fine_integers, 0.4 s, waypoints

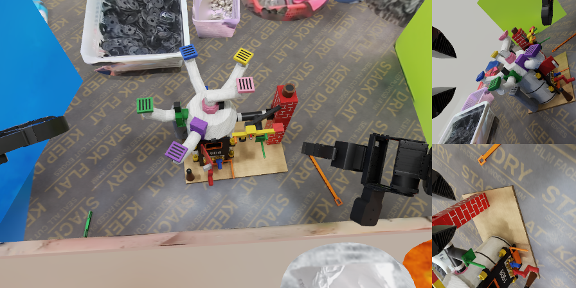R 461 -225 174, 49 45 -75, -10 88 46, 32. L 418 279 373, 61 -66 -44, 34 72 -61, 38. Camera 146 3 873, 42 0 -91, 0 -100 0
46061,-22518,17370,395,25325,6595,3193,41826,27942,37275,877,21737,-9604,3818

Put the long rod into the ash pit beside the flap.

47739,-27926,13815,-3081,28692,5357,3166,41824,27937,37279,876,21738,-9613,3878
